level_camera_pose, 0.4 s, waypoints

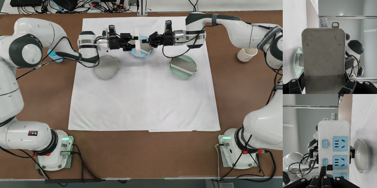R 7 826 654, -100 4 -6, 4 100 2, 0. L -31 849 666, 100 -1 3, -1 -100 1, 71. Camera 1033, -1 93 36, 100 1 0
R502706413400504494504600502000 L492712416600499503499400501071

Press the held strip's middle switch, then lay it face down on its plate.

R498707416400501497501600500000 L492712416600499503499400501030
